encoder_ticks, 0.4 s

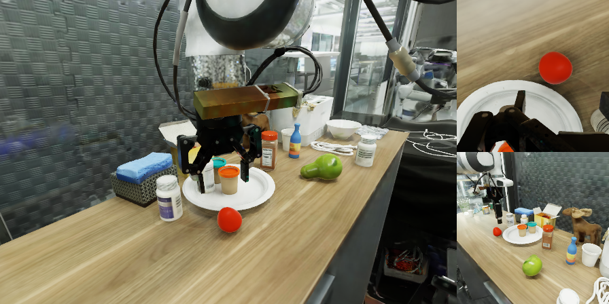R joints 16 13 1 -114 -1 125 40, 560 170 87, -4 0 -100, 40 92 -1, 76. Camera 299 432 298, 64 -68 -37, -73 -68 -3
2226,2199,2061,747,2040,3473,2504,76

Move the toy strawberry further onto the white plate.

2240,2168,2059,683,2038,3525,2588,76
